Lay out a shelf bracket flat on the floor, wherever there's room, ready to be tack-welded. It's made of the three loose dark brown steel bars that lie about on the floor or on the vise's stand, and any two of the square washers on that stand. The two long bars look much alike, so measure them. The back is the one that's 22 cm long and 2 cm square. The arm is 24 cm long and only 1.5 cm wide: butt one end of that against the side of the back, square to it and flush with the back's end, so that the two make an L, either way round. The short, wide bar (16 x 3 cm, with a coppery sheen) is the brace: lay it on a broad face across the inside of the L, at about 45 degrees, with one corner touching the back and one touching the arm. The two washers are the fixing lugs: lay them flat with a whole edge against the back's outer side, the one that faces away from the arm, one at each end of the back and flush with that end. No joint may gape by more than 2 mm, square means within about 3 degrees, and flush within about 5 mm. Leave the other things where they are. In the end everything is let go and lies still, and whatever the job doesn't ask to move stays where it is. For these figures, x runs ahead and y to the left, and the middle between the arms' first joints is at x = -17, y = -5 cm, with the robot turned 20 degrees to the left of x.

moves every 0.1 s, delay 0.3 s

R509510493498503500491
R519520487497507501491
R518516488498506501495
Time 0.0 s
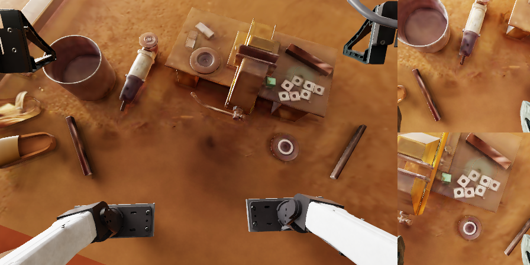C573 R572563306500589546600499501098 L433563299500588547600498504098

R518514488500506500491
R520516488501506500491
R524523484500507501495
R524525485501507501491
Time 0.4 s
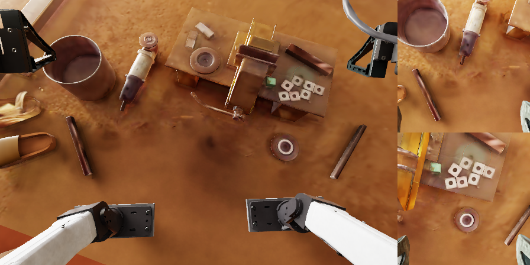C573 R578570303503591541600500493088 L433563299500588547600498504098

R524525487502506501491
R522523488502506501495
R522524488502506501490
R522525488502506501491
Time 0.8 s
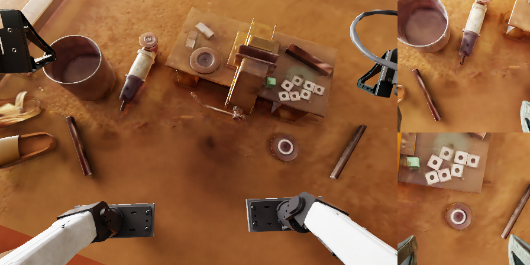C573 R586578299506592539599500483077 L433563299500588547600498504098

R521524488502507500495
R521524488502507500491
R522525487502508500491
R522525487502508501495
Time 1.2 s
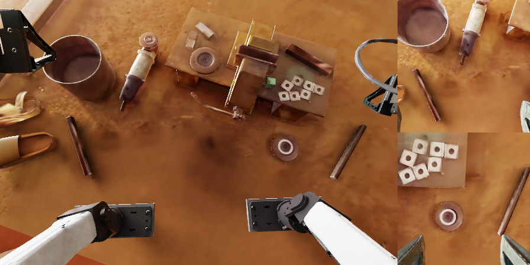C573 R596588294510592537596501473064 L433563299500588547600498504098

R522525487502508501500
R522526488502508501500
R522527489501508501500
R523529489501507501500
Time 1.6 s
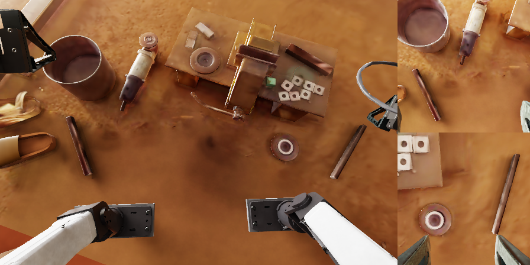C573 R606599288515592536592501460055 L433563299500588547600498504098

R525529489501507501500
R525529488501507500500
R523528489502506500500
R520525490502505500500
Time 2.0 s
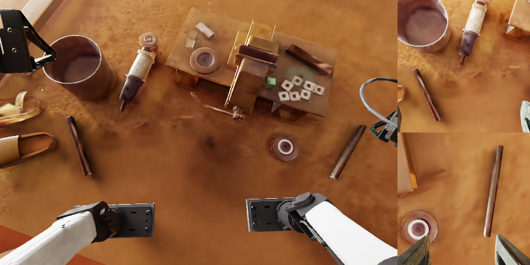C573 R615609284520592535586500450055 L433563299500588547600498504098

R516521492502504501500
R513516494501503501500
R508511497
R507508499502500500500
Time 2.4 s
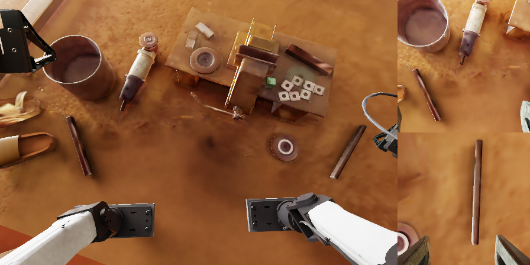C573 R623617280524591533582500443055 L433563299500588547600498504098

R507508499
R507508499502500500500
R506507499
R506506499502500500500
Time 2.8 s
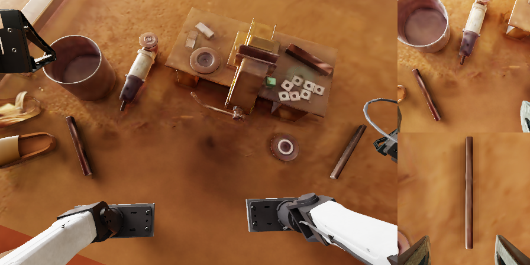C573 R627621278525591532580500439055 L433563299500588547600498504098

R506506500
R505506500502500500500
R503505500
R502503501
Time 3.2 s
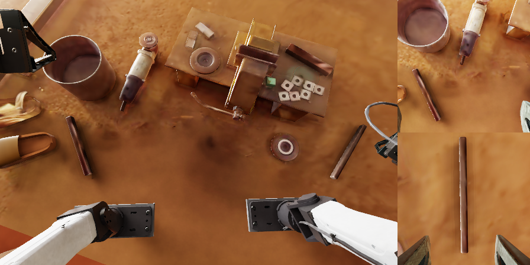C573 R629624277526591533579499438055 L433563299500588547600498504098

R501501502
R500501502
R500500502
R500500502
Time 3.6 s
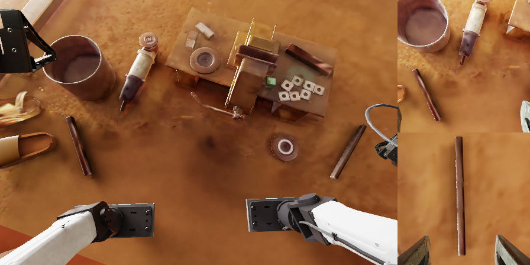C573 R631625276527591532578499438055 L433563299500588547600498504098

R500501502
hold
hold
hold
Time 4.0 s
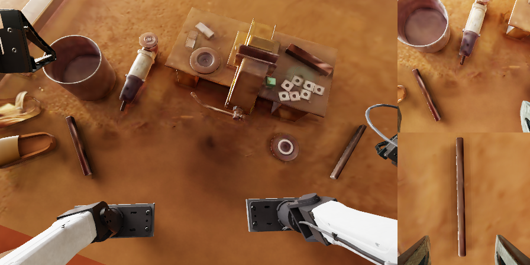C573 R631625277527590533578500438055 L433563299500588547600498504098

hold
hold
R497514502498500502500
R494529504497499505500
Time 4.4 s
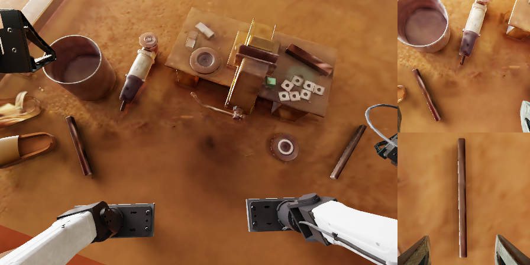C573 R631625277526590534579500438055 L433563299500588547600498504098

R493528502497499506500
R497530507497499505500
R505530514
R506537517
R500527510498501502500
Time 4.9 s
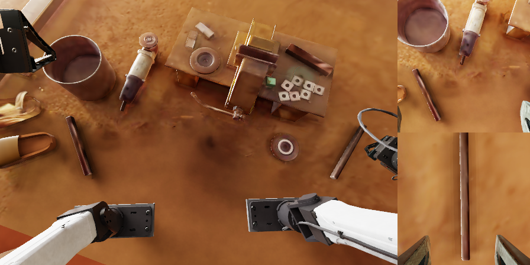C573 R630633277522592532579503439055 L433563299500588547600498504098

R500528506498502501500
R504530505499503499500
R503536504498503500500
R498529501497503501500
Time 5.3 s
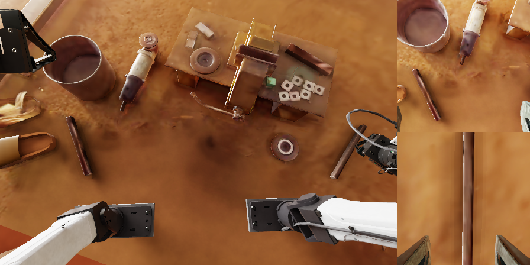C573 R632644281521592533580503441055 L433563299500588547600498504098

R500523501
R502519502499502499500
R502519502
R499517501499502500500
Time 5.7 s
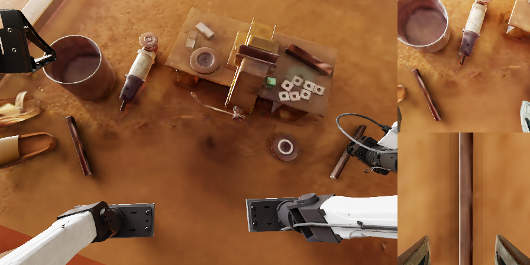C573 R634654283523591533580502440055 L433563299500588547600498504098

R500513501
R500510501499502499500
R500509501
R500509501
